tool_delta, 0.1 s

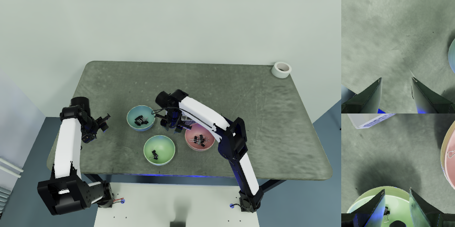R 13 815 458, -6 100 -2, 92 5 -38, 27. L -301 759 408, 1 97 24, 76 -16 63, 35. Camera 922, 1 83 56, 100 -1 0

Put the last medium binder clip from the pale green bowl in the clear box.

R465488500503498517499 L500500500500500500499
